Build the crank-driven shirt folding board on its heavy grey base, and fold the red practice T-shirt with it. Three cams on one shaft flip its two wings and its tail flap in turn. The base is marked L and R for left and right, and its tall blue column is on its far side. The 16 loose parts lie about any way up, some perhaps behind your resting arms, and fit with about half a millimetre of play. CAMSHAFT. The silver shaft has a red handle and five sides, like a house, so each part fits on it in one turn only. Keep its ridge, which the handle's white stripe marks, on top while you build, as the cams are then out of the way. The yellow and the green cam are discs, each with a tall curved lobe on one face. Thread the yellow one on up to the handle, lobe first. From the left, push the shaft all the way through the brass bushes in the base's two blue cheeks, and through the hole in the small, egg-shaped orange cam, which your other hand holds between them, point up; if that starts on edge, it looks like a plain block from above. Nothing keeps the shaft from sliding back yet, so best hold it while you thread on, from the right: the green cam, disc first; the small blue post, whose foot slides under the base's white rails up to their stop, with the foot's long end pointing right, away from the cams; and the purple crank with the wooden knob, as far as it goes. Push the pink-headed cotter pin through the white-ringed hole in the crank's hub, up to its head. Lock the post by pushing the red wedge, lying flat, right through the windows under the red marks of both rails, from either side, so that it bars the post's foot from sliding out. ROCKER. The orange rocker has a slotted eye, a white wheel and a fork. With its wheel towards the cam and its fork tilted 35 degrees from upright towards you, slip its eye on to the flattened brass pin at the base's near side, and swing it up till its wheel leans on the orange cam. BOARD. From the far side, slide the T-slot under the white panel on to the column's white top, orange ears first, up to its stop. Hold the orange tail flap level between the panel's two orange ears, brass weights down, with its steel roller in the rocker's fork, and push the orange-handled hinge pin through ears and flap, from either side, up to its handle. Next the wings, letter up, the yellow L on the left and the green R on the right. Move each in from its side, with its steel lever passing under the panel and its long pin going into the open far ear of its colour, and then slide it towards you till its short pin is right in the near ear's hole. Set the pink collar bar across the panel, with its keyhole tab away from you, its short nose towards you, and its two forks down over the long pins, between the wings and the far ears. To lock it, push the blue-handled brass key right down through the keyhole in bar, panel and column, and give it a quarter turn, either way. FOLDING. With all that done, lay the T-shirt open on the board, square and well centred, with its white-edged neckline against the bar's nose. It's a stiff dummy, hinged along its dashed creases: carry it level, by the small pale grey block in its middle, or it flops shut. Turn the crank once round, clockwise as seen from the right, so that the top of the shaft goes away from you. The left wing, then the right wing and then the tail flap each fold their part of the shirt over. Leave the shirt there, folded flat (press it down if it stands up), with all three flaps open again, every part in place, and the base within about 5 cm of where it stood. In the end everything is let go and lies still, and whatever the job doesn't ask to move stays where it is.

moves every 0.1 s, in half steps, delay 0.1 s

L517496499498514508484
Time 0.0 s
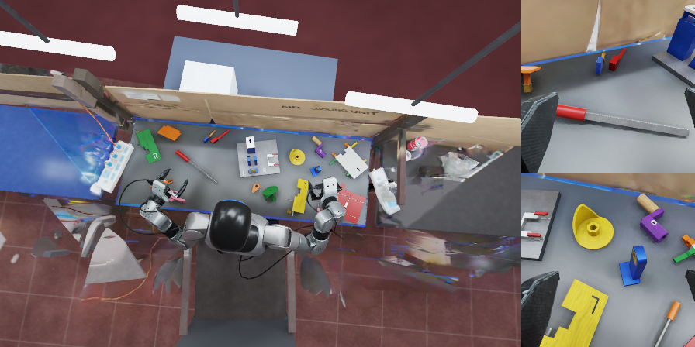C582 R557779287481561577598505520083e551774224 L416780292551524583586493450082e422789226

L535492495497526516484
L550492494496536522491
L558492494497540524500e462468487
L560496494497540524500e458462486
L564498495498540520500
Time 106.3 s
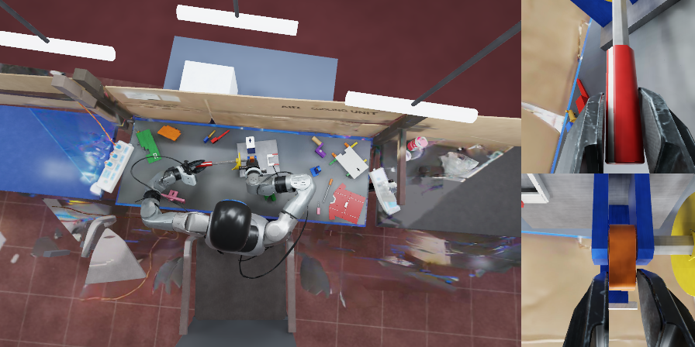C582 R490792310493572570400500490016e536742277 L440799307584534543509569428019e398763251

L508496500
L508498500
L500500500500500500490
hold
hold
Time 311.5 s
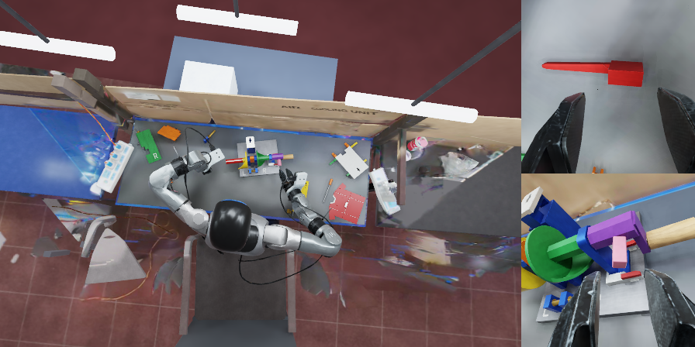C582 R522793300464538585585551513027e560751227 L439801304496599513553513416042e411738278

L489434453490500483493e470456446
L487442452492494477500
L481448451491484473500
L473444455499478468500
L474442459503478468500
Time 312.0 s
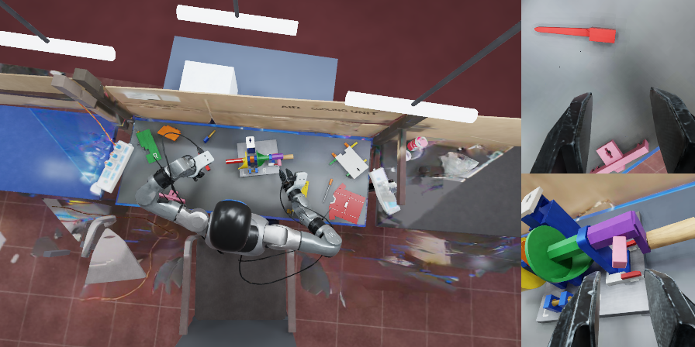C582 R522793300464538585585551513027e560752227 L434786295515598510562498422036e403733263

R473498486501492498509 L470450460505478476500
R446496472501482496509 L462456464503478484500
R426492462501476496506 L464462467501480488500
R418498466500476500500 L448474472498480501500
R413502471499478502500 L443480475494484513500
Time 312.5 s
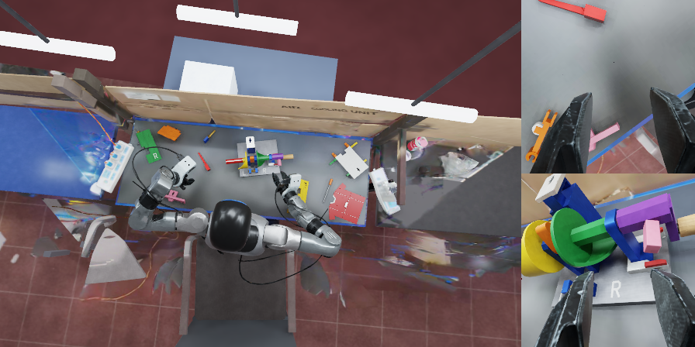C582 R513792295456539581584550521036e559754227 L426777286527595514575489435036e399734247

R412506475499478504500 L438480482496488520500
R411510476498478501500 L446490493498496522500
R412514481498480501500 L451504496493504525500
R413514485498480501500 L458512500489510524500
R414518488499480498500 L462516502490514522500
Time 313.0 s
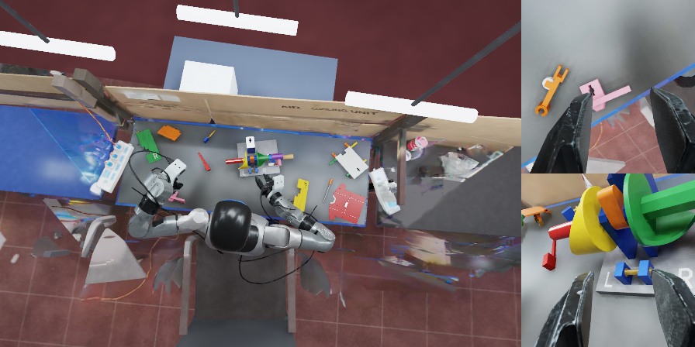C582 R494793292444537574578553532036e555767231 L415777282511599506578495437036e401731243

R415520490498480493500e460566532 L465518505492516521500
R417524491498482493500e453564534 L467520505490518520500
R421526494501482488500 L469524506488518519500
R421524500505482483500 L471526506489520518500
R419526500506482481500 L473526509489518518500
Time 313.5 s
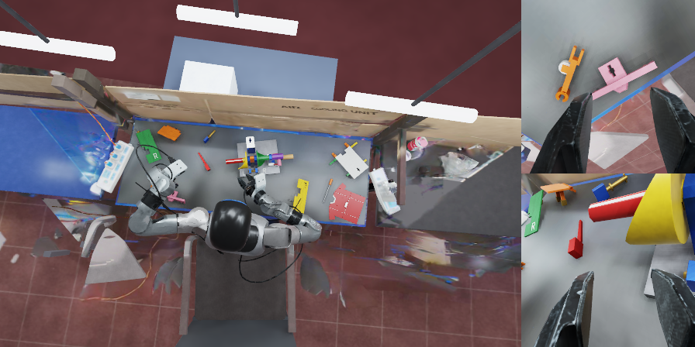C582 R475796293437538567575550543036e545779240 L409782283498600497568499426036e401730246

R418528501509484477500 L473532509487520517500
R420530504512484474500 L474536511487522517500
R428524504512486474500 L474532511489520516500
R432526505515486471500 L473540513491522516500
R438526505515488471500e434512533 L473544515491524516500
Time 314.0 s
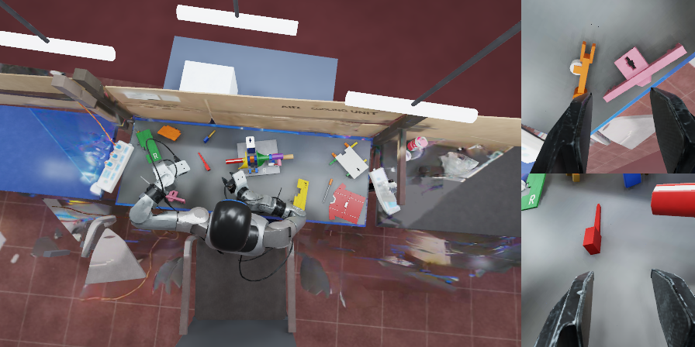C582 R459801295437544564578533554036e532785251 L405790285486598489554498416036e400733252

R446524505514490473500e440508527 L477542514492522514500
R459516505512492479500 L479536515496518513500
R469512506511492482500 L482530513499514510500
R472508502510492486500 L485528510500510508500
R475504501509494490500 L487522509500508508500
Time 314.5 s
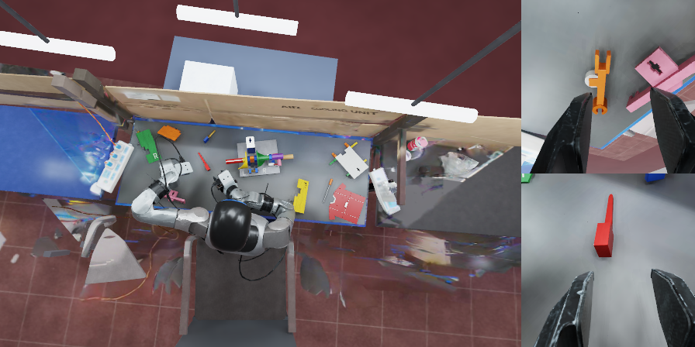C582 R451805297441549564578517560036e522786257 L403799288478597488541498409036e400737257

R477500500507494491500 L488518507498508506500
R480498498506494493500 L488514505498506506500
R482496499506494495500 L489512503498504506500
R482496497506496495500 L491510502501504504500
R482494497506496495500 L491510502
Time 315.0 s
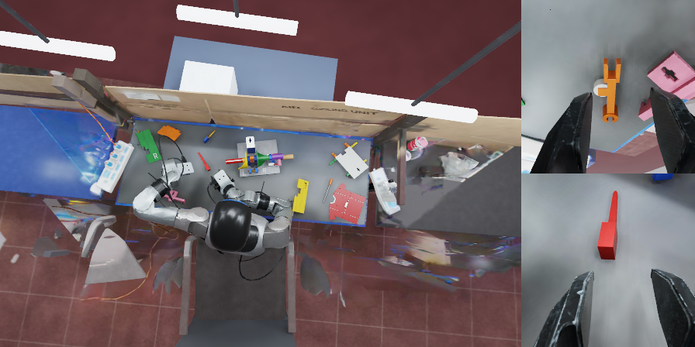C582 R448807297443551564578511561036e519786259 L402802290475596489536499407036e400740259

R482494497506494495500 L491510502499504504500
R484496497505494497500 L492508500
R486494498504496499500 L492506500
R487492496 L492502498
R488490497 L495500496
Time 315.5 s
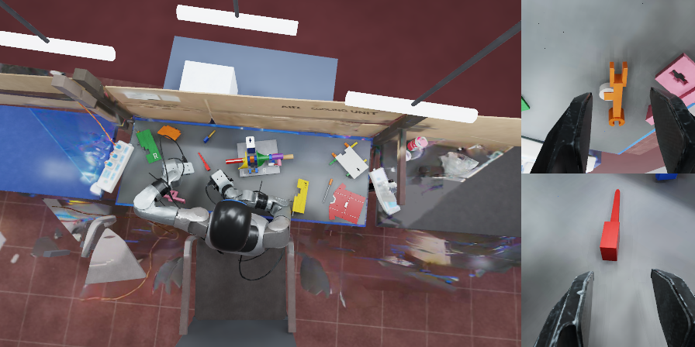C582 R447807298443552564578508562036e518786259 L401804290474596489534498406036e400740260

R488490497504496501500 L495500496
R489490495504496501500 L495500496
R489490495 L495500496
R488490497 L495500496
R489490495503496503500 L495500496
R488490497503496503500 L497500497
R488490497
R489490495
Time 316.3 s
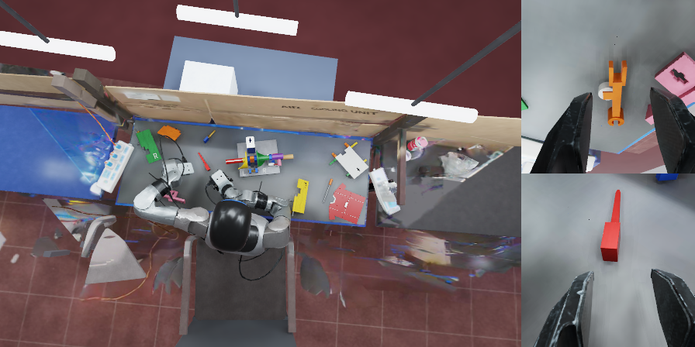C582 R447807298443551564578508562036e518786259 L401804290473596489534498406036e400741260

R490490497
R489490495
R489490495
R489490495
R489490495
R490490497
R492490498
R494492498
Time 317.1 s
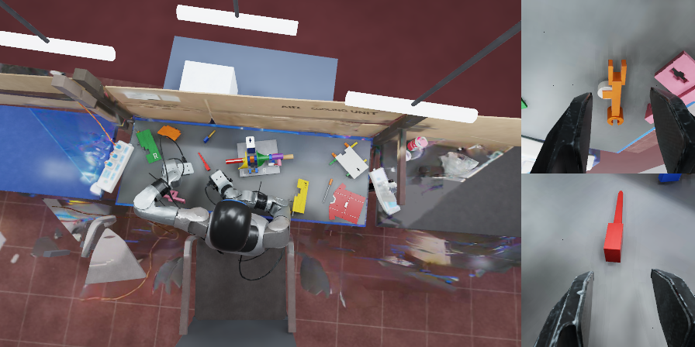C582 R447807297443551564578508562036e517786259 L401804290473596488535498406036e400741260

R494492498
R494492498
R494492498
R494492498
R494492498
R494494498
R496498499
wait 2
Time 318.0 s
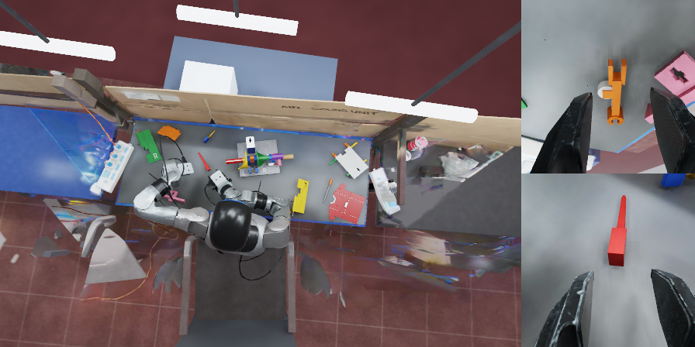C582 R446806297442550564577508563036e517786260 L401804290473596488535498406036e400741260

hold
R497502503
R494504507
R493508509
R495510511
R495510511502500501500
R495510511
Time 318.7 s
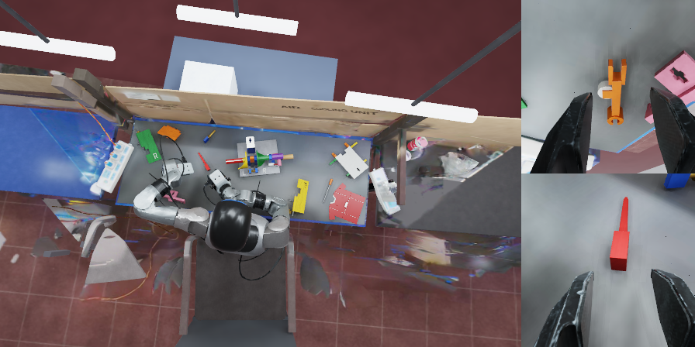C582 R444807299441549564577508564036e516785260 L401804290473596488535498406036e400741260

R493508510
R491508510
R496506507
R499504504
hold
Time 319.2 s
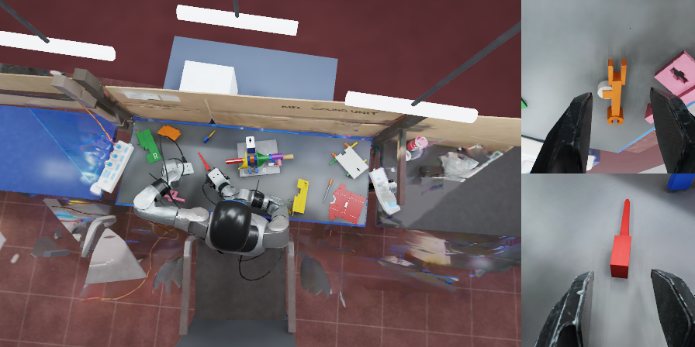C582 R443808300441549564577508564036e514785260 L401804290473596488535498406036e400741260

hold
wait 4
R493506509
R487510515
R487512517
R494510513
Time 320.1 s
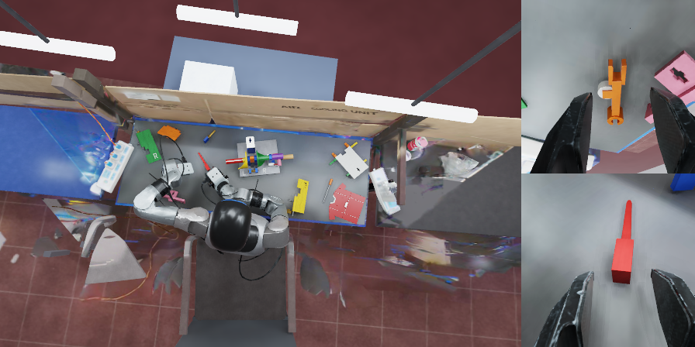C582 R441810302441549564576508564036e513785261 L401804290473596488535498406036e400741260

R497508512
R495506511
R492506512
R494506513
R497504510
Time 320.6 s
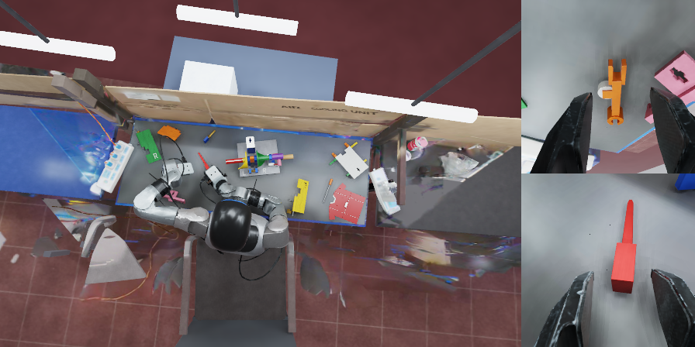C582 R439812303441549564576508564036e511785261 L401804290473596488535498406036e400741260

R497504510
R495502509
R498502508501500502464
R500500506501502502464
R503500505500502500478
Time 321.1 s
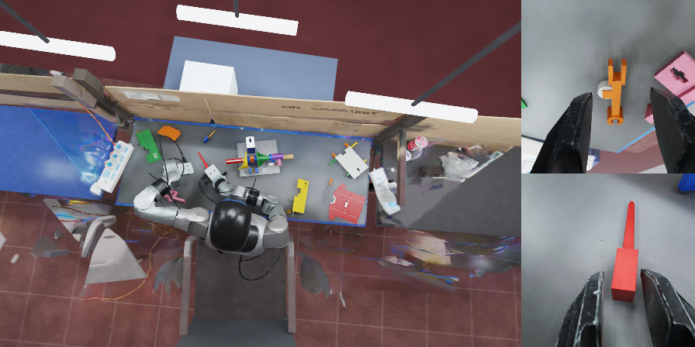C582 R438812305441548564576508564014e509784262 L401804290473596488535498406036e400741260

R504502501500502500487
R502500501500500500487
R500500500500500500487
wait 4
R500478500
R500456500
R504432499506502516490
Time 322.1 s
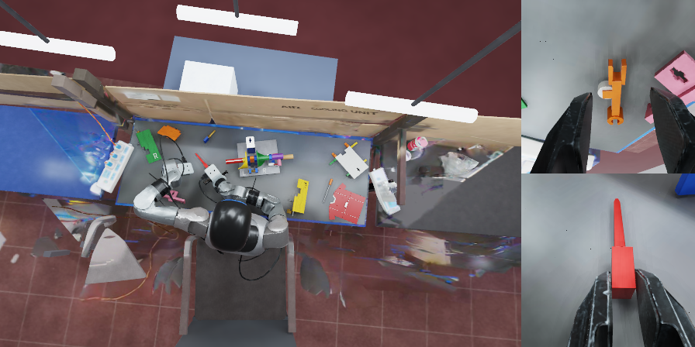C582 R438809305441548565577507564014e511784261 L401804290473596488535498406036e400741260

R513426499510506532490
R521420500513510543490
R527416501514512546490
R537418500514512546490
R544418498516512546490e534522454
